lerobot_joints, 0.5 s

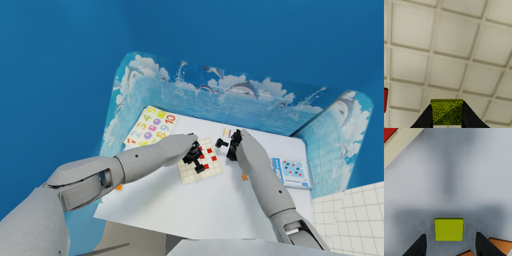R joints -6 -6 15 74 75 -37 76, 496 -162 21, -1 -1 -100, 91 -42 -1, 43. L joints 42 28 -87 -73 -43 -6 61, 480 66 19, -1 1 -100, -47 88 1, 24. Torso joints -111. Base. Head 0 60. Camera 162 59 913, 50 0 -87, -2 -100 -1
{"right_j1.pos": -6.0, "right_j2.pos": -6.2, "right_j3.pos": 14.7, "right_j4.pos": 73.7, "right_j5.pos": 75.0, "right_j6.pos": -36.7, "right_j7.pos": 76.2, "right_grip.pos": 48, "left_j1.pos": 41.8, "left_j2.pos": 27.8, "left_j3.pos": -86.8, "left_j4.pos": -73.2, "left_j5.pos": -42.6, "left_j6.pos": -6.5, "left_j7.pos": 60.9, "left_grip.pos": 26, "t1.pos": -111.3, "forward.pos": 0.0, "left.pos": 0.0, "turn_left.pos": 0.0, "pan.pos": 0.0, "tilt.pos": 59.7}

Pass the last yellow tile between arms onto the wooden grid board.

{"right_j1.pos": -5.8, "right_j2.pos": -4.7, "right_j3.pos": 12.7, "right_j4.pos": 72.9, "right_j5.pos": 76.5, "right_j6.pos": -35.4, "right_j7.pos": 75.8, "right_grip.pos": 48, "left_j1.pos": 41.8, "left_j2.pos": 27.4, "left_j3.pos": -86.8, "left_j4.pos": -72.6, "left_j5.pos": -42.6, "left_j6.pos": -6.7, "left_j7.pos": 60.6, "left_grip.pos": 21, "t1.pos": -111.3, "forward.pos": 0.0, "left.pos": 0.0, "turn_left.pos": 0.0, "pan.pos": 0.0, "tilt.pos": 59.6}
